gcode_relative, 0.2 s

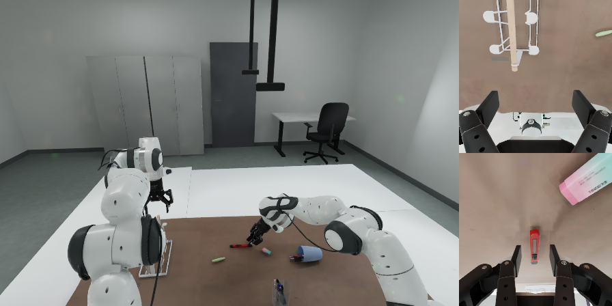R 643 -10 30, 0 57 -82, -100 3 2, 42. L 513 436 337, -15 -3 -99, 5 -100 3, 88. Camera -411 180 976, 93 -7 -36, -7 -100 0

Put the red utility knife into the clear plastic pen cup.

T1 G91 G1 X-0.9 Y-0.7 Z-4.8 A0.0 B0.0 C0.0 S41.8
T2 G91 G1 X0.0 Y0.0 Z0.0 A0.0 B0.0 C0.0 S88.0
